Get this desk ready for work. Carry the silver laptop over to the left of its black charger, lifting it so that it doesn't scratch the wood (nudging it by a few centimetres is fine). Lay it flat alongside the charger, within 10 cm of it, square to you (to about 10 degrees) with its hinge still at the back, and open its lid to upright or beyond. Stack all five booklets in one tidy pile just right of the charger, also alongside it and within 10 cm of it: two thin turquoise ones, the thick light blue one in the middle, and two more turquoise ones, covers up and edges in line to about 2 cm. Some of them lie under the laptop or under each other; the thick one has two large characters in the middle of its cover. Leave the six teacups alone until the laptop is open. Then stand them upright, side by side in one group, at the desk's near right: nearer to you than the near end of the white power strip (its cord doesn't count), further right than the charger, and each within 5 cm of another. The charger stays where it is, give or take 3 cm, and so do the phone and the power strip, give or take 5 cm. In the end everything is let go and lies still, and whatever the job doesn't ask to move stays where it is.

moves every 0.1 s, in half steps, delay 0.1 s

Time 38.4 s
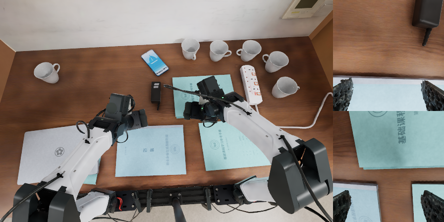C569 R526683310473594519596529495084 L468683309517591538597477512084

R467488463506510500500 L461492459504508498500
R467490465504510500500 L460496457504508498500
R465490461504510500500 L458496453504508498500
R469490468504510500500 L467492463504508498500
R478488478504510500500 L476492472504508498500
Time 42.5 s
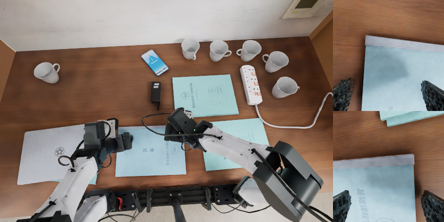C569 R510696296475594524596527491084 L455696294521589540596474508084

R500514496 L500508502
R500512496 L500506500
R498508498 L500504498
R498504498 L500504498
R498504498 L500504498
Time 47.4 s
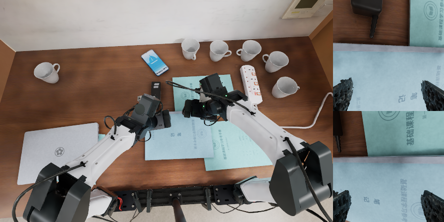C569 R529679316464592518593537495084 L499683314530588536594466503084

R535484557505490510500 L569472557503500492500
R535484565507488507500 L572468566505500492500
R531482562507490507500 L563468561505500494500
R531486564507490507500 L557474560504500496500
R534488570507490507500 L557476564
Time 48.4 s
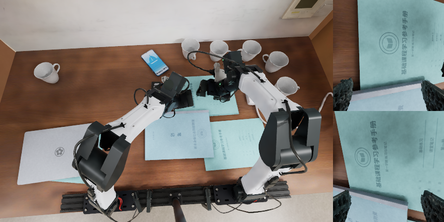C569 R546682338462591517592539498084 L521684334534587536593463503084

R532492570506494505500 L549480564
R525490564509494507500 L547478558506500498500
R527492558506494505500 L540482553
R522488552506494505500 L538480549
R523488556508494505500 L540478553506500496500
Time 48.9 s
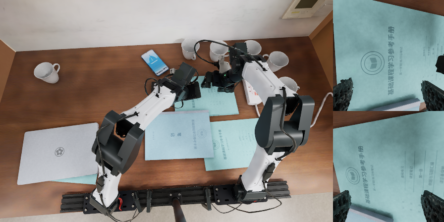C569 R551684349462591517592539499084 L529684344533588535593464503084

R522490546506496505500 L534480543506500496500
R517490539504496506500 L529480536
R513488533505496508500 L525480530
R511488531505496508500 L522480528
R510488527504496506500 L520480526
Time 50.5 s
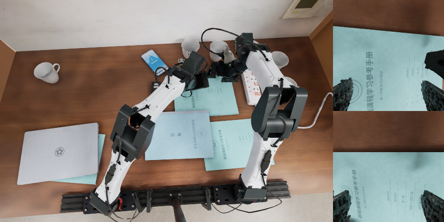C569 R557684359460590519591541501084 L537683354534586537592462502084

hold
hold
hold
hold
hold
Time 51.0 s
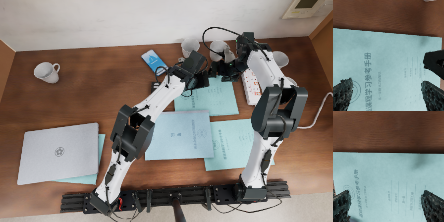C569 R557684360458589519591542502084 L537682354535586537592462502084

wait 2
R494496478 L476498482
R488492457500504498500 L453494464
R488492455 L453492462
R486468451504506498500 L451458462502500498500
R484454451508506497500 L441440465507498493500
R479454436506506498500 L426440456505498494500
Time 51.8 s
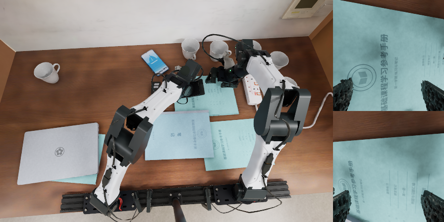C569 R556686352458589517591542499084 L530687345532589533594465503084

R482464453506506498500 L441450469505498494500
R482472451504506498500 L443462466505498494500
R483478443504508496500 L438470457504500494500
R480478431502508496500 L425472444
R484474449504508496500 L445466464504500494500
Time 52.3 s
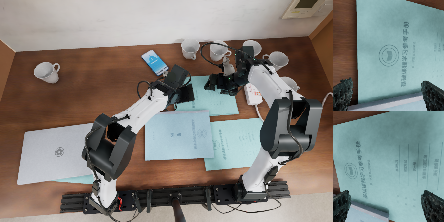C569 R553683341459589518590543498084 L517684336531589534594466506084

R484476451504508496500 L447466464504500494500
R485484443502508496500 L444474454504500494500
R482486431502508496500 L429480442
R486484451504508498500 L447476460504500494500
R488486449504508498500 L449478460504500494500
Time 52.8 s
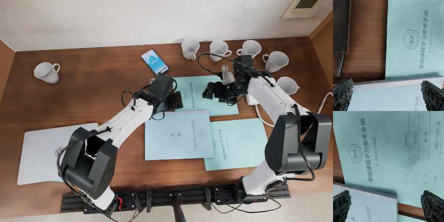C569 R549681331459589520590542496084 L506682328530589534594466507084

R487492443502508496500 L442484453502502494500
R482494429502508496500 L429490440
R486492449504508496500 L448486458504502494500
R490492451504508496500 L454486458504502494500
R492498450502508496500 L456492457504502494500
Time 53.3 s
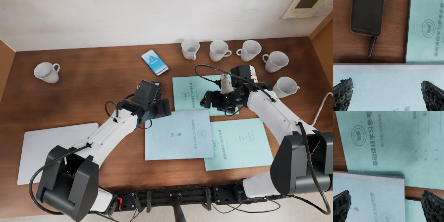C569 R546681322460589522590542494084 L495681320530589533593465508084

R492500446500508496500 L450494454502500494500
R490498455502508496500 L457492461504502494500
R493498464504508496500 L467492469504502494500
R495498468504506496500 L474494470504502494500
R498500472502506498500 L478494474
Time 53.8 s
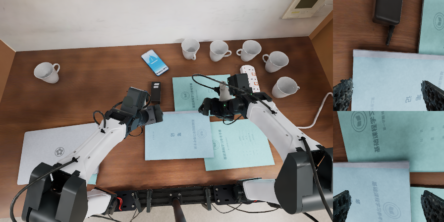C569 R544681315461589522590542492084 L487681314530589533593465509084

R498500474502506498500 L480494476
R498500476502506498500 L482494477
R498500476504504496500 L482496477
R498498476504504496500 L482496477
R498500476504504496500 L482496477502502496500
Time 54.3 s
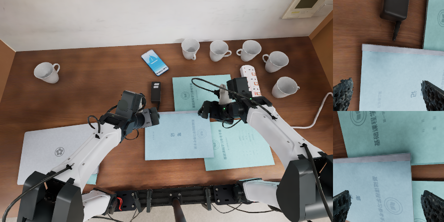C569 R543681312461589522590542491084 L484682312531589534593464509084

R501500482504504496500 L486496481
R503500486502504496500 L491496483
R503500488502504496500 L493498483
R503500488 L495498482
R503500488 L493498483
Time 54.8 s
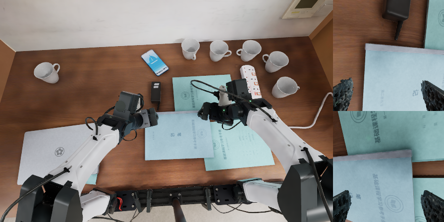C569 R543681311461589522590542491084 L483681312531589534593464508084

R501500492 L493498483
R502500496 L497498488
L499500492
L500502496
hold
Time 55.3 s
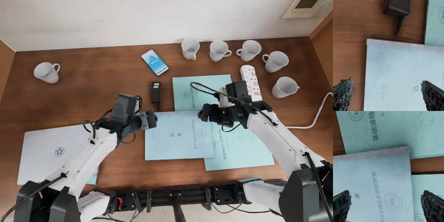C569 R543681310463590523591540490084 L482681310533588534592463508084

hold
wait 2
R494520502 L504522502
R490536505 L508538503500498500500
R490540501498498500500 L508544499
R494546496492498499500 L508550497492496503500
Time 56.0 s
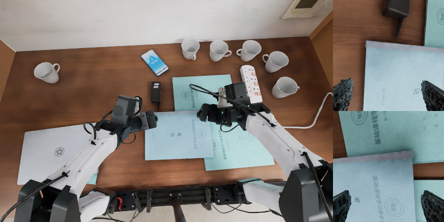C569 R542683311462588527591541492084 L483683310534587536592461507084

R496546496492498499500 L508548497492496503500
R498544496492500499500 L508546497494496502500
R498540494492500499500 L508542495494496502500
R500534496492500499500 L506536496494496504500
R500532496494500498500 L504534496494496504500
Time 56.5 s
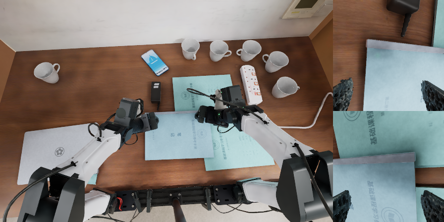C569 R541689311462589526591541492084 L483689310534587536592461509084

R502534496494500498500 L504534498496498504500
R501534492492500499500 L502534496496498504500
R501534492492500499500 L502534496494498504500
R502526494494500498500 L504526496494498504500
R502520494494500498500 L504522496496498504500
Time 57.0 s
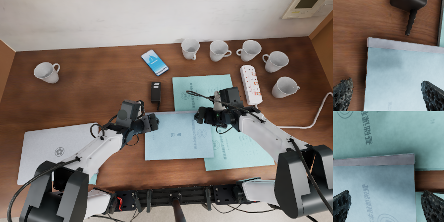C569 R541692312462589526591541493084 L484693310534587536592461509084

R502518494494500498500 L504518498
R502516494494500498500 L502516496
R502516494494500498500 L502516498
R502516496494500498500 L502516498
R502514496 L502514498
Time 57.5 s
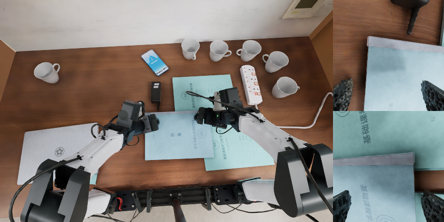C569 R541693311462589525591541492084 L484694310533588535592462509084

R500508498 L500508498
hold
hold
hold
L500504500
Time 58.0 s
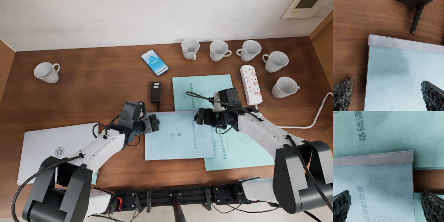C569 R541694311462590524591540492084 L484695310532588535592462510084

L500506500
L500506498
L500506496
L500506496
L500506496
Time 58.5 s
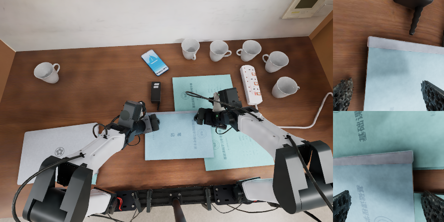C569 R541694311462590524591540492084 L484695311532588536592462510084

L500506496
L500506496
L500506496
L500506496
R492500501 L508504495
R482500499 L516502497
R470494496498498506500 L528496496496504494500
R457490493497494514500 L540490493495506488500
R447484490498490522500 L550486492495508482500
R441482489496488524500 L552482492494510480500
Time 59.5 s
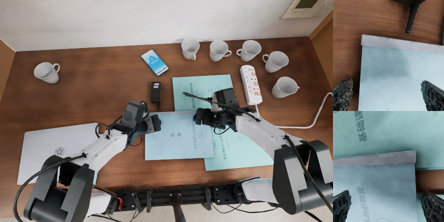C569 R539694311464590524592539492084 L487695310532588535592463509084

R447480488496490524500 L548480494496510480500
R447480488496490524500 L546480496496510480500
R441478487496488528500 L552478494496512478500
R437476485494486531500 L558476493496514476500
R430474484495486533500 L564474493496514474500
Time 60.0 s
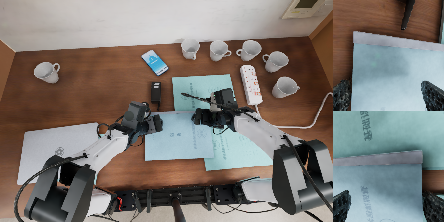C569 R539694311464590524592539492084 L487695310532588535592462509084

R426472484495484535500 L567472491496516472500
R422470482495484537500 L573470490496518470500
R420468480495482539500 L575468490496520470500
R420468480493482539500 L573468490496520470500
R420468480495482539500 L573468490495520468500
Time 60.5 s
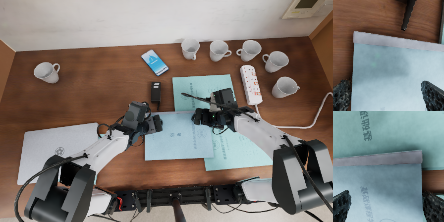C569 R539694311464590524592539491084 L487695310532588536592463509084

R420468482495482539500 L573468490495520468500
R420468480493482539500 L573470490495520468500
R420468480493482539500 L575468490495520468500
R420468482495482539500 L573470490493520468500
R420468482495482539500 L573468490495520468500
R420468480493482539500 L575468490495520468500
R420448482495482539500 L576452492495520468500
R423428486495482539500 L578434494495520468500
R423408488497482538500 L580414496497520468500
R426388504503484540500 L585396505503520466500
R445384535511484541500 L605386532509518463500
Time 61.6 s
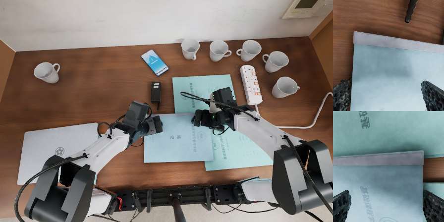C569 R538692308465592516592537489084 L487695307530591529593466512084

R445394537515484543500 L605388536513518463500
R442412529515484543500 L601398532515518461500
R448418526511480541500 L611406533509518463500
R463420541509480541500 L630408546507518463500
R459426541511480541500 L624410542509518461500
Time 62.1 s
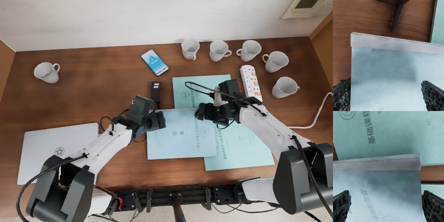C569 R543685314465592519592538488084 L493689313529591531593466512085

R462434545511478541500 L630412544509518461500
R452440528507476542500 L621418534507518463500
R464442545509478541500 L634416549507518463500
R448442532509478541500 L619416535507518463500
R453444544509478541500 L628416544509518463500
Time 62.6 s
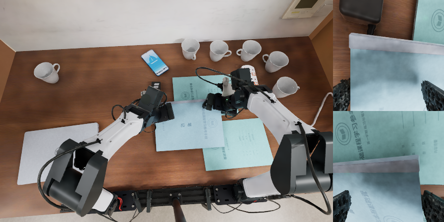C569 R551684324465591520592538489084 L500688321529590532593466512085

R442444527509478541500 L617416529509518463500
R438446523509480541500 L612418525509518463500
R442448533509480541500 L621418532507520463500
R438446531509480541500 L617418531507520463500
R448450546509480541500 L630416544509520461500
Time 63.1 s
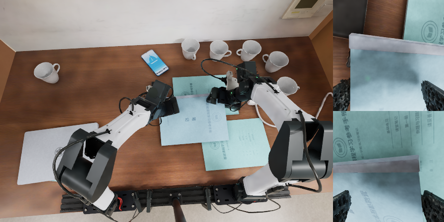C569 R556685330464591520592538490084 L505689327528590532593466514085

R436448529507480542500 L619416529509520463500
R432448522510480543500 L614416521509520463500
R432452532510480543500 L621418528507522463500
R430450528507482542500 L617418527507522463500
R438454547509482541500 L628420542509522463500
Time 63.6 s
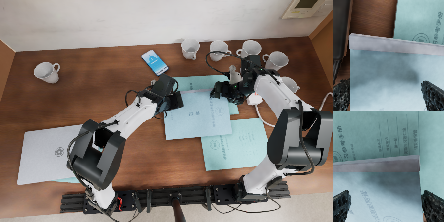C569 R560685337464591520592538491084 L510689334528591532593466514085

R428452530507482542500 L620418524509522463500
R436454547509482541500 L630418540509522461500
R428452530507482542500 L620416524509522461500
R421450520510482543500 L616414515509522461500
R424452528509482541500 L622416520509524463500
